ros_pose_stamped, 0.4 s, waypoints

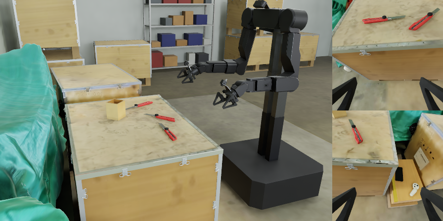R 618 -272 118, 87 -10 -49, -3 -99 15, 99. L 601 273 98, 83 10 -55, 4 -99 -12, 99. Base. Camera 1378 1636 628, -30 -89 -34, -95 32 0
right_pose: {position: {x: 0.6176, y: -0.2722, z: 0.1184}, orientation: {x: 0.863, y: 0.024, z: 0.500, w: 0.072}}
right_gripper: {position: 0.0994}
left_pose: {position: {x: 0.6013, y: 0.2729, z: 0.0984}, orientation: {x: -0.879, y: 0.011, z: -0.472, w: 0.062}}
left_gripper: {position: 0.0992}
base: {forward: 0.0000, left: 0.0000, turn_left: 0.000}

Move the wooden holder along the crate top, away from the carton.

right_pose: {position: {x: 0.6176, y: -0.2721, z: 0.1184}, orientation: {x: 0.863, y: 0.025, z: 0.500, w: 0.072}}
right_gripper: {position: 0.0992}
base: {forward: 0.0183, left: 0.0079, turn_left: 0.001}
